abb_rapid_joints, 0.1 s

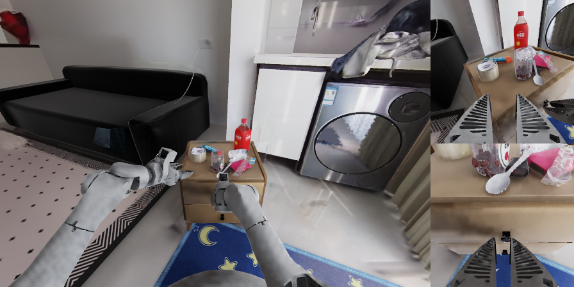R joints -34 13 -20 -85 22 -57 -39, 643 0 220, 66 1 -75, 1 -100 -1, 30. L joints 42 29 7 -117 -11 55 -23, 662 166 383, 78 -36 -51, -50 -85 -16, 54. Base. Camera 36 24 879, 87 1 -50, 1 -100 0
T_ROB_R: MoveAbsJ [-34.4,13.1,-19.6,-85.0,22.4,-57.1,-38.7], vmax, fine, tool0;
T_ROB_R: g_MoveTo 29.5;
T_ROB_L: MoveAbsJ [42.2,29.3,6.8,-117.2,-11.1,55.4,-22.9], vmax, fine, tool0;
T_ROB_L: g_MoveTo 53.6;
Set_base [0.0,0.0,0.0];

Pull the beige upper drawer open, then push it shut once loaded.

T_ROB_R: MoveAbsJ [-33.0,11.6,-20.4,-83.6,24.7,-56.2,-39.8], vmax, fine, tool0;
T_ROB_R: g_MoveTo 24.3;
T_ROB_L: g_MoveTo 54.0;
